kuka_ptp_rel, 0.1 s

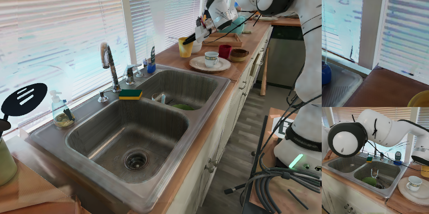R joints -42 37 0 -80 70 129 -68, 699 -432 135, 80 29 -53, 42 -90 14, 12. Camera 199 654 445, 45 -68 -58, -85 -53 -3

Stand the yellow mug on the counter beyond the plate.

PTP_REL {A1 -0.05, A2 -0.13, A3 0.05, A4 -0.17, A5 -0.01, A6 0.10, A7 -0.05}
GRIP(0.0)
